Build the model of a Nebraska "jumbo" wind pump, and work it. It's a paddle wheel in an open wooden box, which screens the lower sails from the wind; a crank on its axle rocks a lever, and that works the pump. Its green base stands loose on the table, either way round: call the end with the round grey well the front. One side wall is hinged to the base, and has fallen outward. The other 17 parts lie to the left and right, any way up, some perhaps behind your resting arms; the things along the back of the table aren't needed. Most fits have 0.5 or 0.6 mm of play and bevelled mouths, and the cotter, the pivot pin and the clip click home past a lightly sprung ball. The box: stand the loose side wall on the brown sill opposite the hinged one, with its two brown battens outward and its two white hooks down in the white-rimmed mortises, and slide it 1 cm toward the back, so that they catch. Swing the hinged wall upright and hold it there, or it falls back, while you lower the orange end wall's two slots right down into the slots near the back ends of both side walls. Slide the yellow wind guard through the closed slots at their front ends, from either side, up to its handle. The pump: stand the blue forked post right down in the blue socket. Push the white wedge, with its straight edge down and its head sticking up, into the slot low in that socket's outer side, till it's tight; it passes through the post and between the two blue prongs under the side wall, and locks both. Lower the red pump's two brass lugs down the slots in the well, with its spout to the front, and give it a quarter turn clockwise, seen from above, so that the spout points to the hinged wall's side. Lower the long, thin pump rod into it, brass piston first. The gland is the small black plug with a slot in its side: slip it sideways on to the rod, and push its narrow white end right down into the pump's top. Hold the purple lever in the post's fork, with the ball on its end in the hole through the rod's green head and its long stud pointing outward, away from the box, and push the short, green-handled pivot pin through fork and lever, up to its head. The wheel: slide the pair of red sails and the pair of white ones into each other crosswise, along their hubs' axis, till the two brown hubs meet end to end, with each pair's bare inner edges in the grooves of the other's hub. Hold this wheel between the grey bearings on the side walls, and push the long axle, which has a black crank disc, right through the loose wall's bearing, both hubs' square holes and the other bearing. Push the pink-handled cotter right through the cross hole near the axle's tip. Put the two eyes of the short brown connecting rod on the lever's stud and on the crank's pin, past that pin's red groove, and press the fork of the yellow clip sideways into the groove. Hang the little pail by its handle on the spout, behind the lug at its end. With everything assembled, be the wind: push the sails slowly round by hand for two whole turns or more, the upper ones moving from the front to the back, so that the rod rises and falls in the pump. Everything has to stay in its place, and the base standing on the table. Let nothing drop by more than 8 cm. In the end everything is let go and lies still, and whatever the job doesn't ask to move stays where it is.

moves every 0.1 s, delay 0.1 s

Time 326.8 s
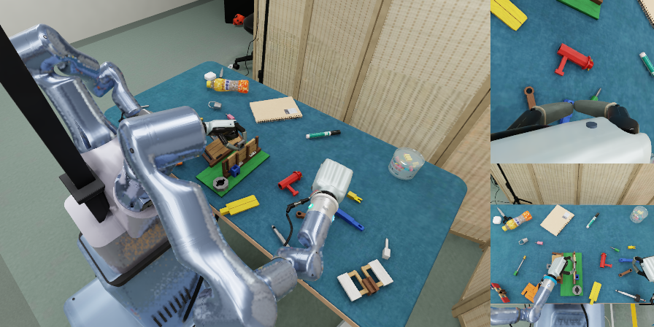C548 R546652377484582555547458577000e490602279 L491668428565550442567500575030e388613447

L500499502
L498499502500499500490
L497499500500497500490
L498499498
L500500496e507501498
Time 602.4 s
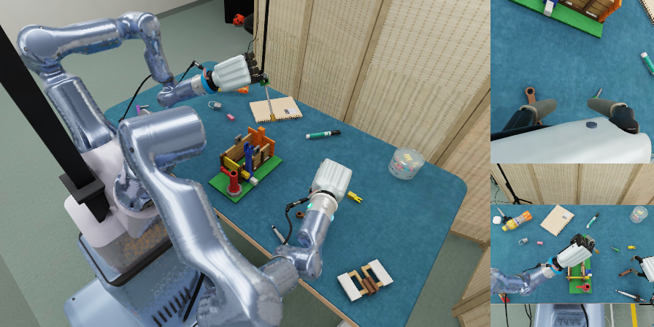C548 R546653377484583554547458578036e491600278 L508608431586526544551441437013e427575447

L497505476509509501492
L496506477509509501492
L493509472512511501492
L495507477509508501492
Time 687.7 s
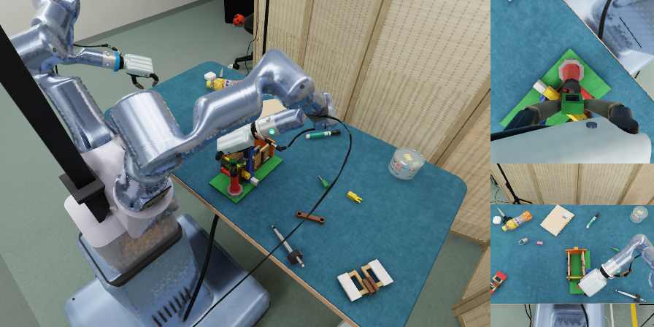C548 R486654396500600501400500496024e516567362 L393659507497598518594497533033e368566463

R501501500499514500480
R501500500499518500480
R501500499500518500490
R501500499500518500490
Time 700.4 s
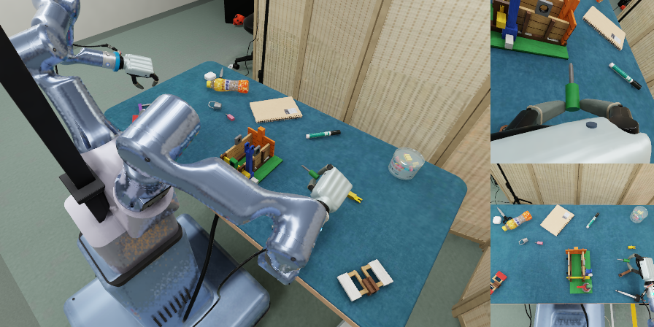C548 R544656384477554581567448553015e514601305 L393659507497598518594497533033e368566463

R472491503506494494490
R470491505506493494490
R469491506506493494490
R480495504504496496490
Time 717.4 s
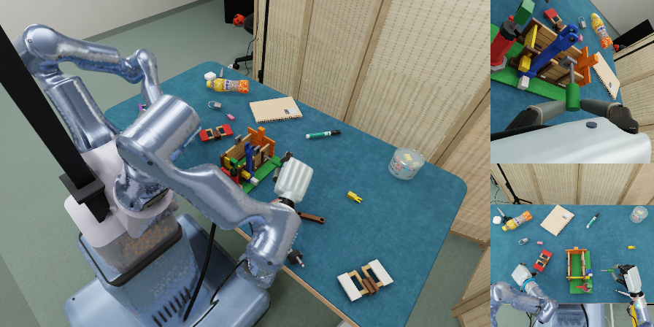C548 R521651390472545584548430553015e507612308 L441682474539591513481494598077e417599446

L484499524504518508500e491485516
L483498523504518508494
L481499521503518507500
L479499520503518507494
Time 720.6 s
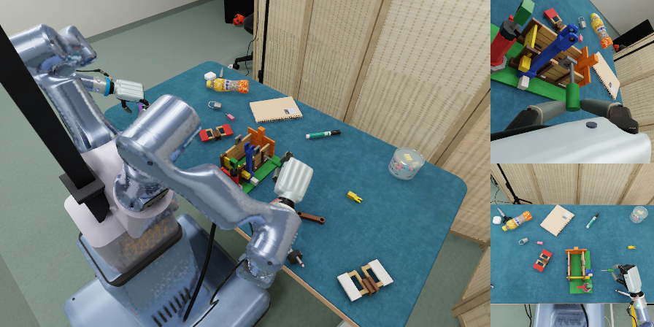C548 R521651390472545584548430553015e507612308 L380680495495598517596501526050e370597457

L498501498
hold
hold
hold
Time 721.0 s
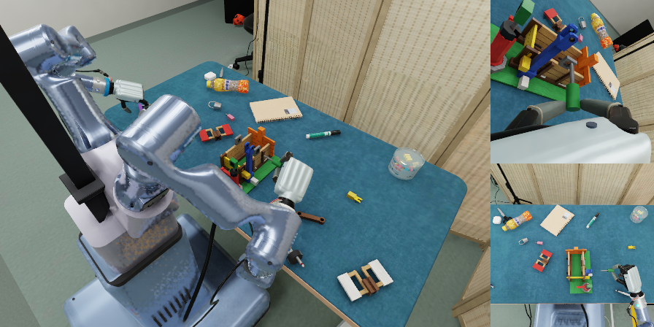C548 R521651390472545584548430553015e507612308 L380680495494598516596501526050e370598457

hold
L500510500
L500518500
L500520500
L501513500
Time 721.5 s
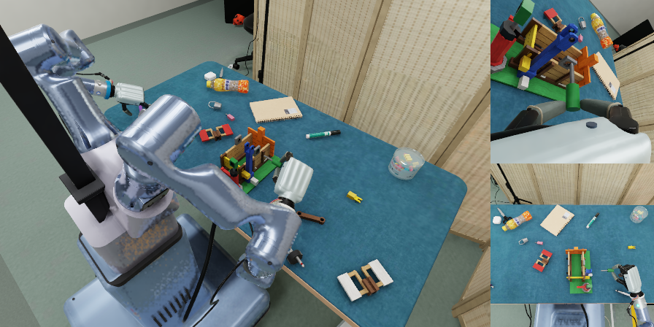C548 R521651390472545584548430553015e507612308 L380685495494599516597502526050e368600455

L501510501
L501509502
L500509502
L500508501
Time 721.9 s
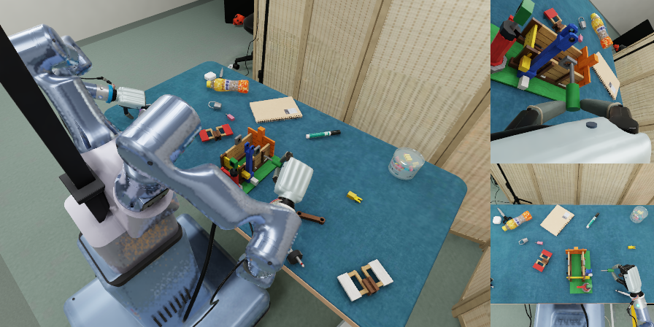C548 R521651390472545584548430553015e507612308 L380689495494599516597502526050e365603452

L500508501
L501508501
L501507501
L501504501
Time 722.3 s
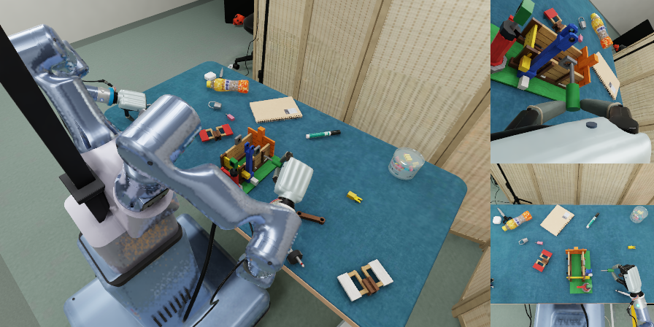C548 R521651390472545584548430553015e507612308 L380692495494599516597502526050e363605450

hold
hold
hold
hold
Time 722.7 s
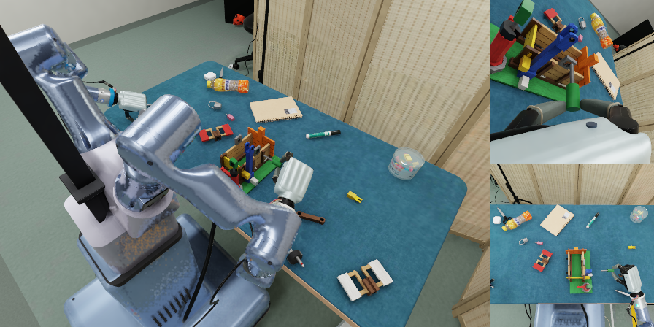C548 R521651390472545584548430553015e507612308 L380692495494599516597501526050e362605449

L500499501500500499460
L500500500500500499460
L499500500500500500482
L500500500500500500492
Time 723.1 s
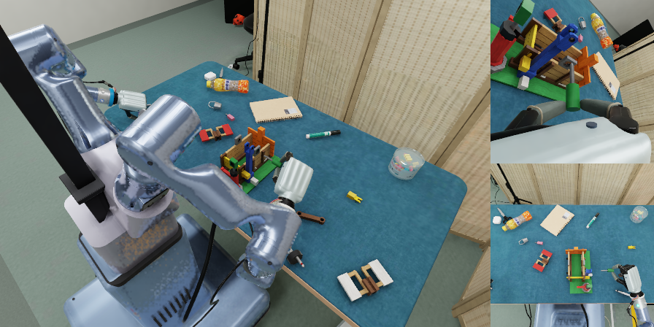C548 R521651390472545584548430553015e507612308 L380692495495599516596501526012e362605450

L500500500500500500492
L500500500500500500492
L500485500
L500470500
L503460503
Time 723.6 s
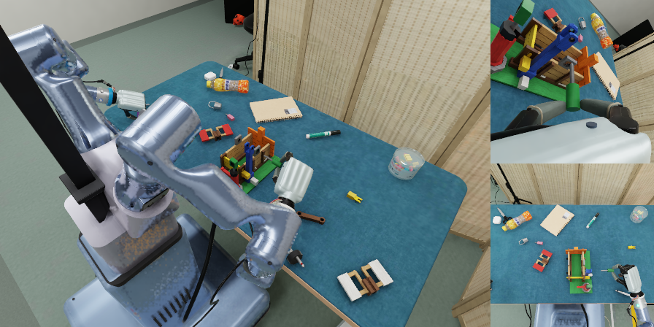C548 R521651390472545584548430553015e507612308 L379685495495599516596501527012e366601453

L503459503
L502475502
L502490503
hold
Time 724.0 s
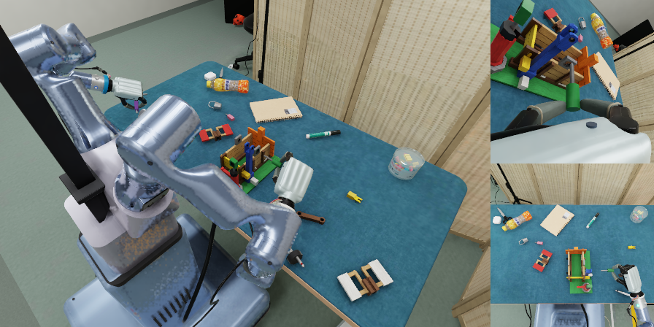C548 R521651390472545584548430553015e507612308 L380677495495599516596501527012e372595458

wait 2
L519486500501503500492
L538473500502506499492
L547472501502507498492
L540481500501506499492
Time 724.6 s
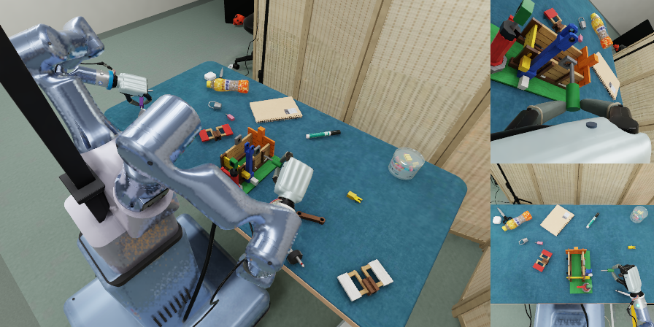C548 R521651390472545584548430553015e507612308 L392669495496598518598500520012e381590461

L536486499501506499492
L524491500501504499492e514486503
L524491498501504499492e514484503
L528489497501504500492
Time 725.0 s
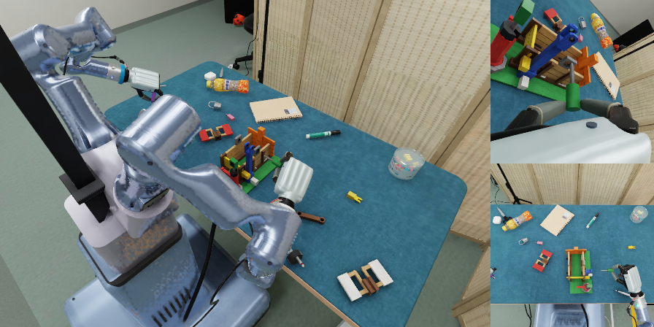C548 R521651390472545584548430553015e507612308 L403666494498598519599499514012e390584462

L538486497502506499492
L525491498501504499492
L524492496501504499492
L528491494501505499492
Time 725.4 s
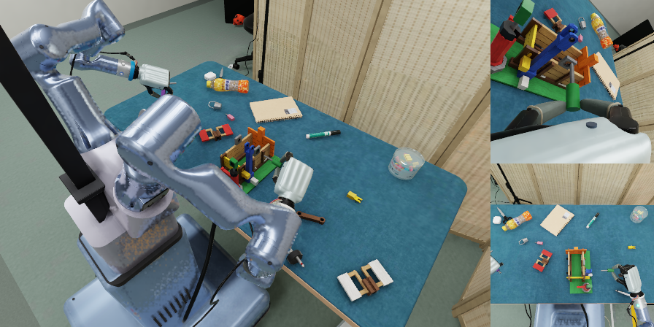C548 R521651390472545584548430553015e507612308 L412663493500598521600498509012e397580462

L537489493501506499492e521482497
L524493495501504499492e512485499
L524492495501504499492
L528491492501505500492
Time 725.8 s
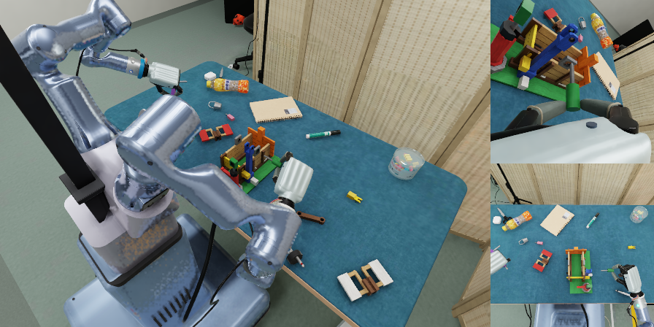C548 R521651390472545584548430553015e507612308 L423659491502598522600497502012e404575461

L537488489501507499492
L524493493501505499492
L522494491501505499492
L527493487501505499492
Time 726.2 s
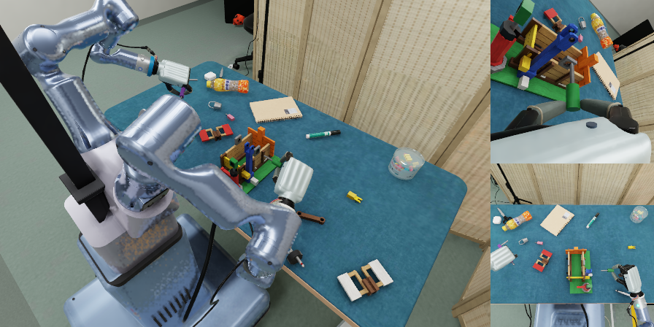C548 R521651390472545584548430553015e507612308 L434656488505597523600497495012e411572458

L535490484501507499492
L524493490501505499492
L523493489501505499492e510488494
L526493484501506499492e512486492
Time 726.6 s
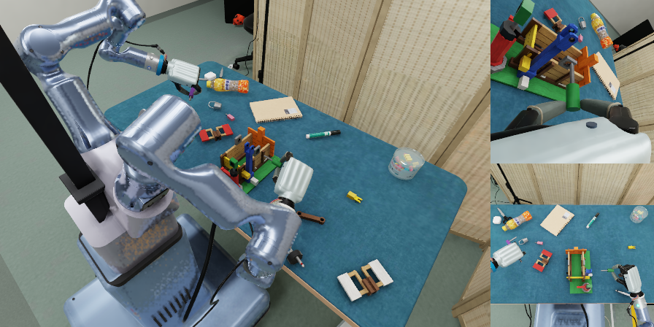C548 R521651390472545584548430553015e507612308 L444653483507597525599496487012e417568455

L533489481501507498492
L521493488501504499492
L520494486501505500492
L524494481502506500492
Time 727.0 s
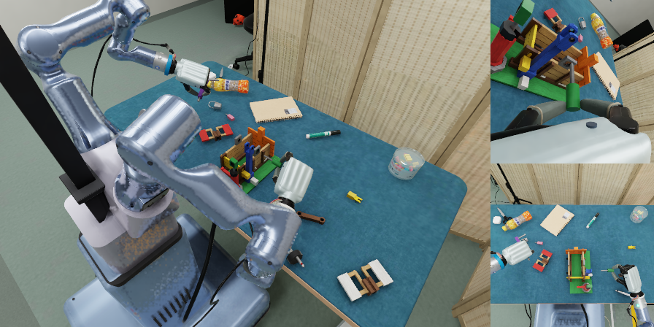C548 R521651390472545584548430553015e507612308 L455650476511596526598495478012e423563451

L531491477502507499492
L520495484500504499492
L518494484501505499492
L521494479501506499492
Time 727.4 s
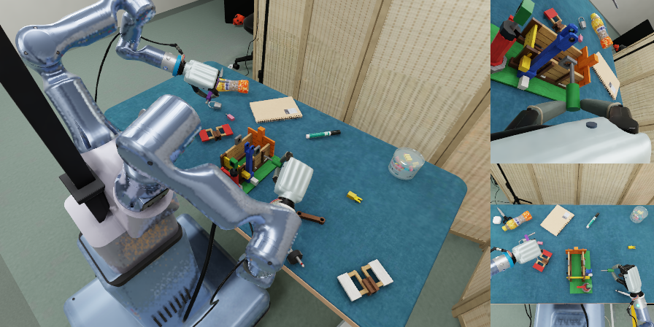C548 R521651390472545584548430553015e507612308 L462648470513596526596495472013e427561446

L527492472501508498492e511487486
L517495482501505499492e505489492
L516494481501504500492
L519494477502505499492
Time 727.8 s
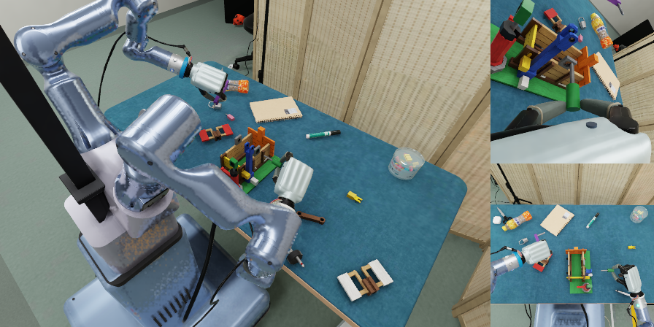C548 R521651390472545584548430553015e507612308 L471645460516595527593494463013e431557441

L524492469501507498492
L514496480500505499492
L513496479501505499492
L516496473502506500492
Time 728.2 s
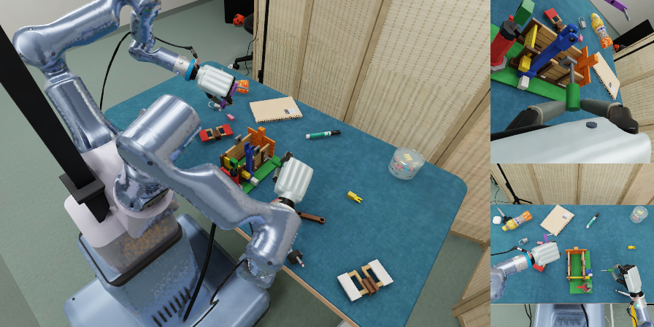C548 R521651390472545584548430553015e507612308 L477643453519594527590494457013e434554436

L520494465501507499492
L513496478501504499492e503491491
L510497478501504499492e502491492
L512496473501505500492
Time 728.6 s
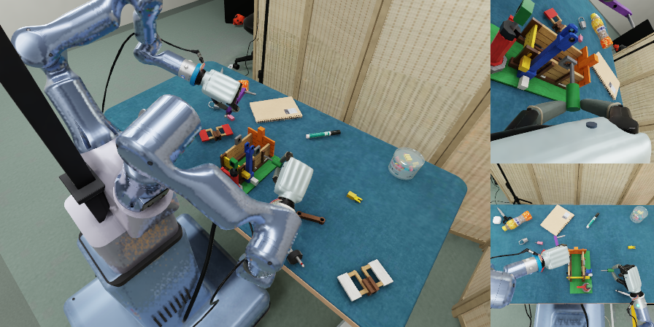C548 R521651390472545584548430553015e507612308 L482642442522594528587494451013e437552430

L516495465500507499492
L510497477501504499492
L508499477501504499492
L509499471501505500492
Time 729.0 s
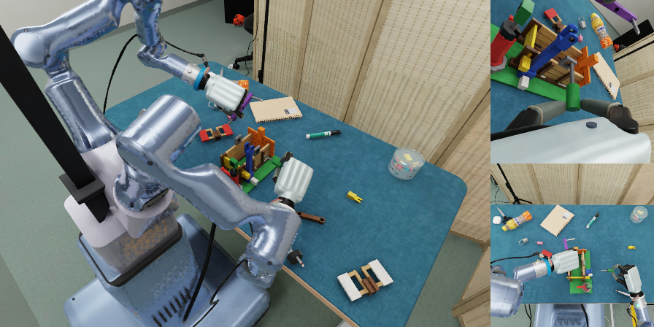C548 R521651390472545584548430553015e507612308 L487640432525593527583494445013e439549424

L512498462501507500492
L508498476501504499492e501494490
L506500476501504499492e501496492
L506501472500504500492
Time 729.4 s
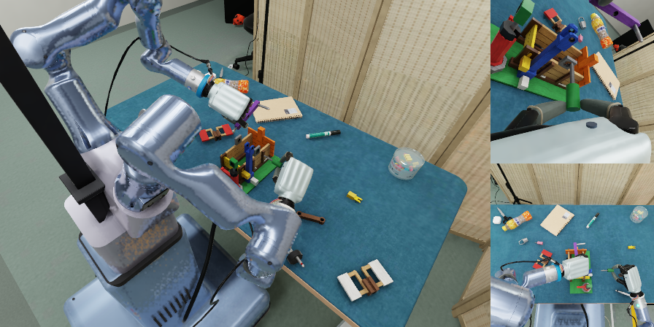C548 R521651390472545584548430553015e507612308 L491640419528592526578494438013e441547417

L508501467500505499492
L505501475501504499492
L503507483
L502510487500502500492
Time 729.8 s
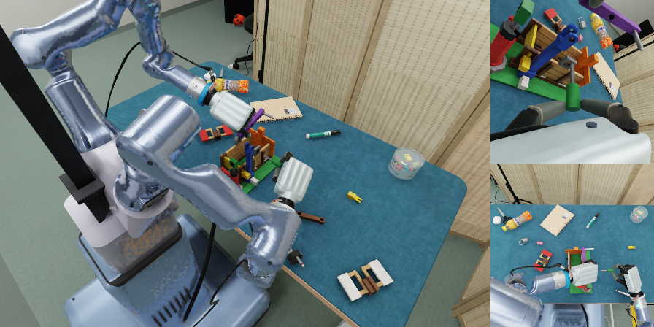C548 R521651390472545584548430553015e507612308 L493640410530592526575494435013e442548414

L501511489
L502509491500501500492
L502507493
L501506494501501500492
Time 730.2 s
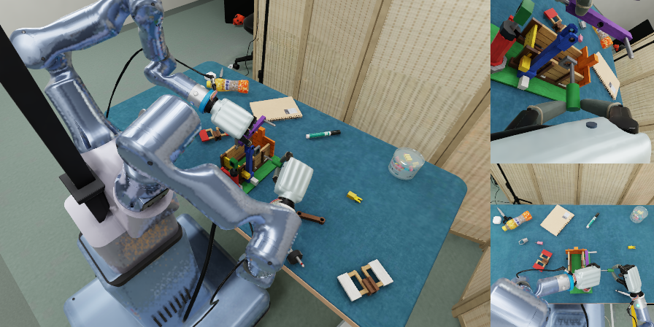C548 R521651390472545584548430553015e507612308 L493644407530592525574494433013e443550412

L501506494
L501506494e501504503
L501506494500501500492e500504504
L501503497
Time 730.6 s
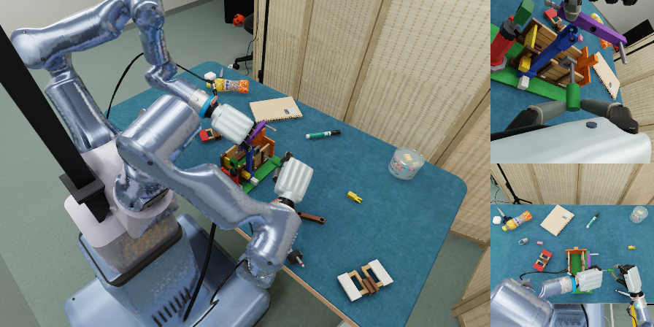C548 R521651390472545584548430553015e507612308 L493646404531592526573495432013e444552411

hold
hold
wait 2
L500504500500500499492
L501507500500500498492
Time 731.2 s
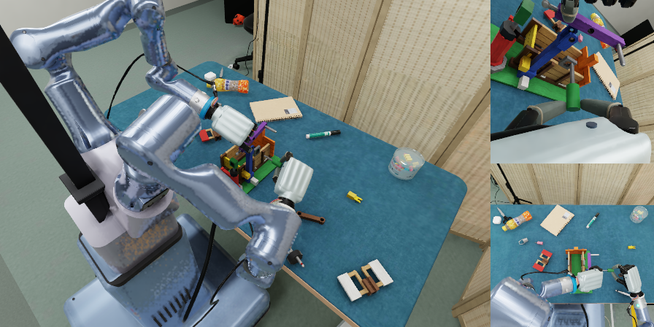C548 R521651390472545584548430553015e507612308 L494647404532591526573494432013e444553412

L500506500
hold
hold
hold
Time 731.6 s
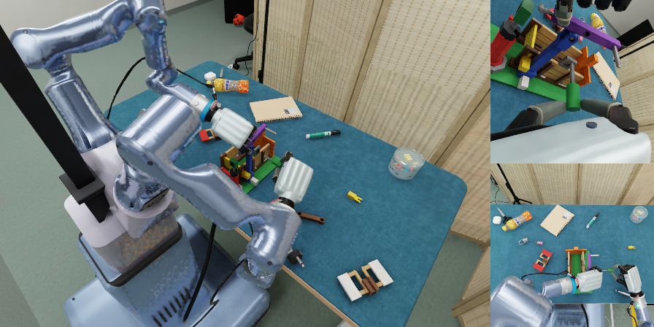C548 R521651390472545584548430553015e507612308 L494649404532591526573493432013e444555413

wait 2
L500502500
L500504500
L500506500
L500506501
L499504500
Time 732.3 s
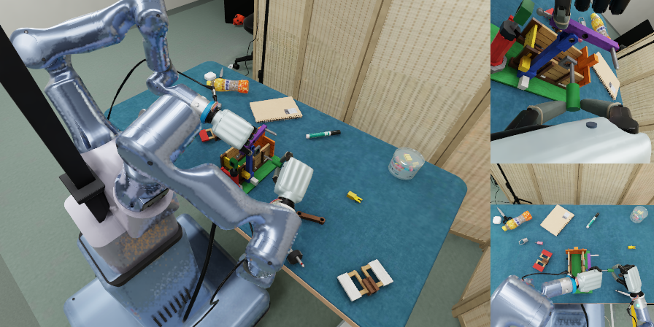C548 R521651390472545584548430553015e507612308 L494650404532591526573493432013e445556413

hold
hold
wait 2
L500503500
L500506500
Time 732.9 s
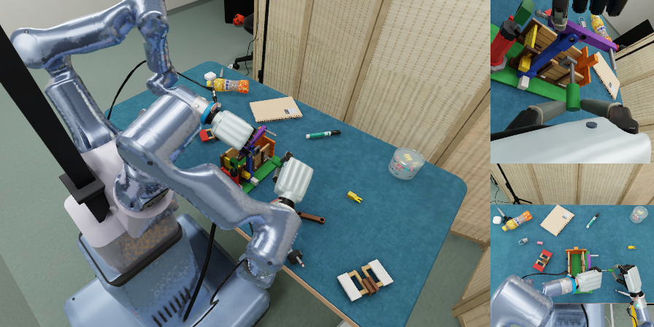C548 R521651390472545584548430553015e507612308 L494651404532591526573493432013e445558413

L500508500
L500505500
hold
hold
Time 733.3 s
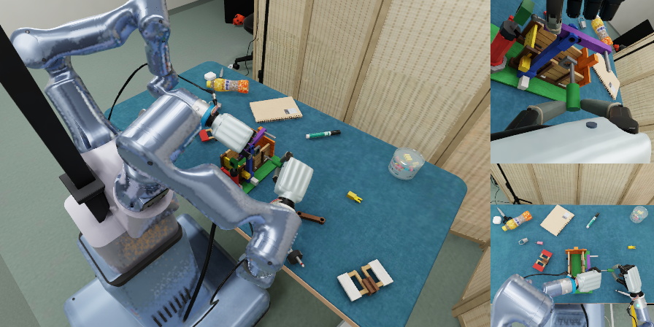C548 R521651390472545584548430553015e507612308 L493653404532591526573493432013e445559413

hold
hold
L500500500500500499492
L500500500501499498492
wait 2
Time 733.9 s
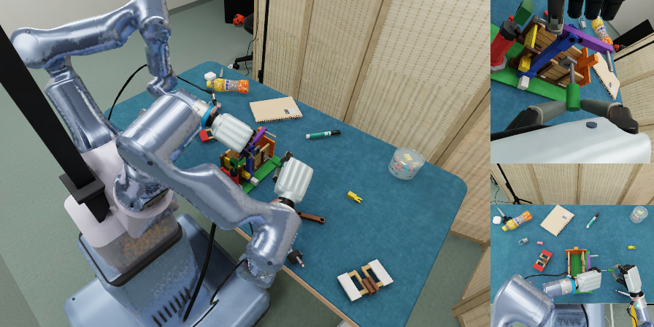C548 R521651390472545584548430553015e507612308 L494653404533591526573493432013e445560414

hold
hold
hold
L498501497
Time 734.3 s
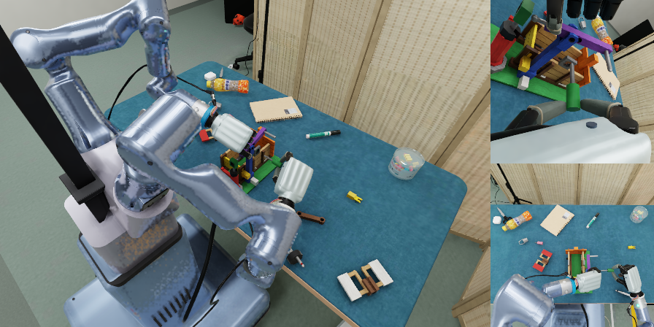C548 R521651390472545584548430553015e507612308 L493653404534590527573493432013e445560413

L496502495
L496502494
L496501495500501501492
L496501494
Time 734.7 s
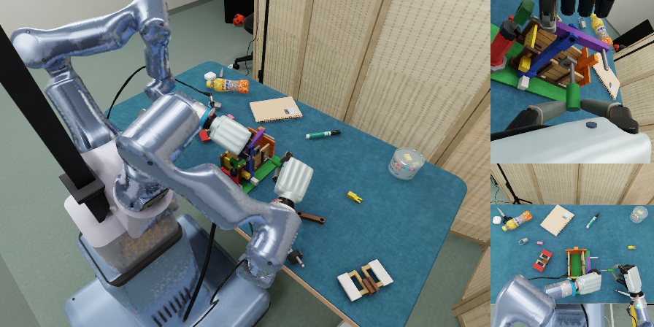C548 R521651390472545584548430553015e507612308 L492654402533590527573493432013e445561413

L496501494
L498501497
L499502499
L499502499
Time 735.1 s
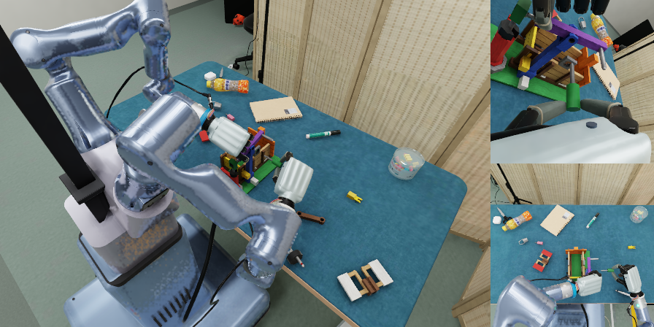C548 R521651390472545584548430553015e507612308 L492654401533590527573493432013e445560412

L499502499
L498501499
L498501499
L499501499
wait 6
L499500499499500502492
L499500500497500503492
L499499499497500504492
L500497500497499504492
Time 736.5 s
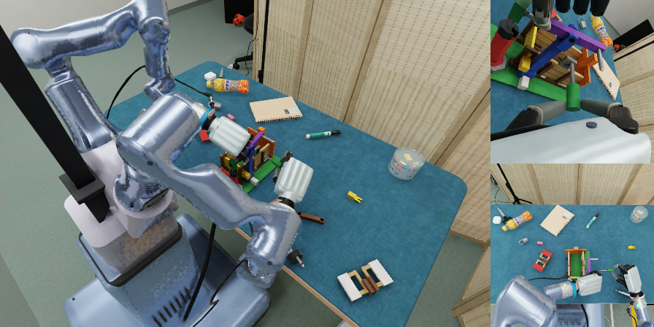C548 R521651390472545584548430553015e507612308 L491654401529593523574494433013e445559412

L501497501
L503496502
L503497502
L503497502
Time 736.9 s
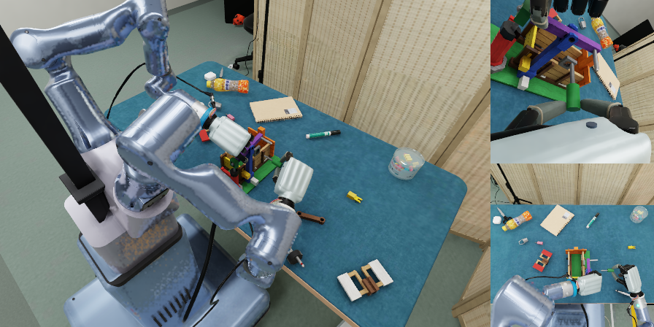C548 R521651390472545584548430553015e507612308 L490654400527594523574495433013e445558412

L503497502
L503496502
L503497502
L502498502
hold
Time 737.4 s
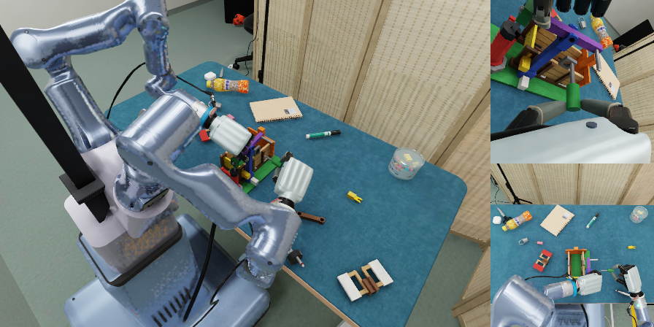C548 R521651390472545584548430553015e507612308 L491654401528593523574494433013e445558412

hold
hold
R494500505501499500490
R489500509
R487499511
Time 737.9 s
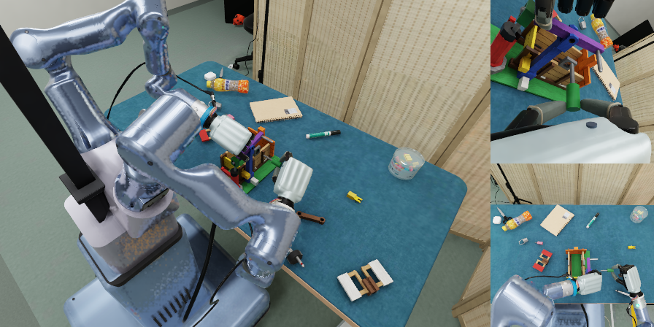C548 R519651392471545585547430553015e506613309 L491653401528593523574494433013e445558412

R489499509501500500490
R491500508
R492499507
R493499506
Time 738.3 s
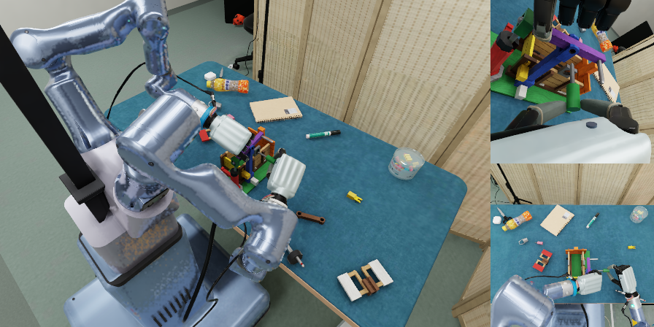C548 R516651394472545585547429553015e506614310 L491653401528593523574494433013e445558412

R493499506501500501490
R493500506
R495500505
R497500503
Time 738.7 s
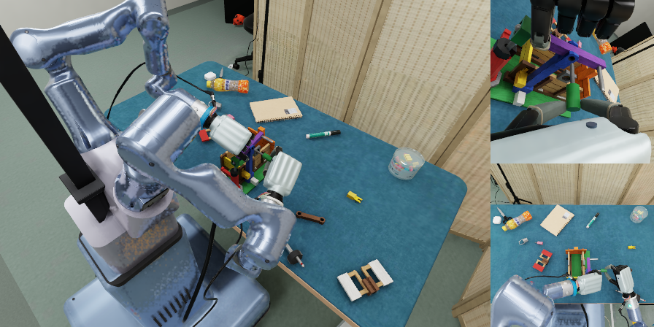C548 R514651396472544585548429552015e505614310 L491653401528593523574494433013e445558412

R498499501
R499500501
hold
hold
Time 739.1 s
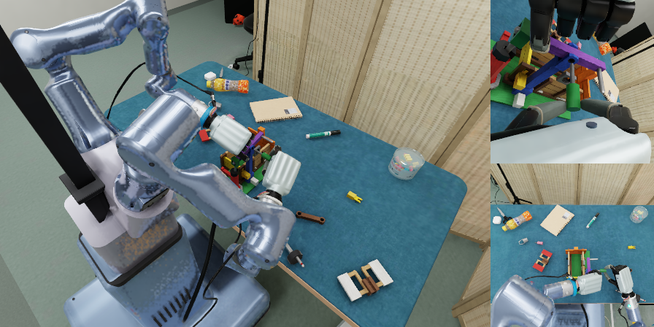C548 R514651396472544585548429552015e505614311 L491653401528593523574494433013e445558412

hold
hold
R498500502
R497500503
R498500502
